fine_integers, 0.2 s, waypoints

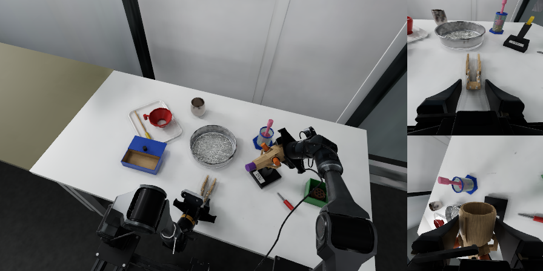R 419 -165 169, 35 36 -87, -59 -64 -50, 64. L 204 72 23, 85 -8 -53, -9 -100 1, 49. Camera -109 -50 928, 55 19 -82, 33 -95 -1
41883,-16496,16902,-24612,9672,-2749,6404,20414,7247,2276,27024,-1111,15040,4882

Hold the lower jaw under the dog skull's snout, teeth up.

41886,-16499,16903,-24611,9673,-2755,5206,20691,7142,1672,27115,-1073,14829,5002
